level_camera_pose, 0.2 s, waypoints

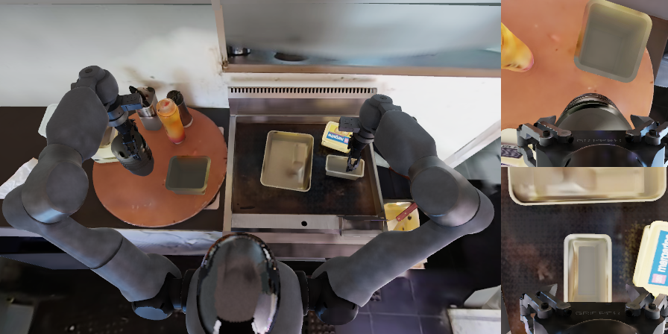R 347 981 487, -1 100 0, 19 0 98, 94. L -403 886 493, 3 100 -5, 25 -5 -97, 102. Camera 1182, -2 90 43, 100 2 0
R587745372499600500519500598094 L399721373503600495525495403102

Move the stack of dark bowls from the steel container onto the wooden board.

R587745372499600500519500598093 L399755373503600496525495403089
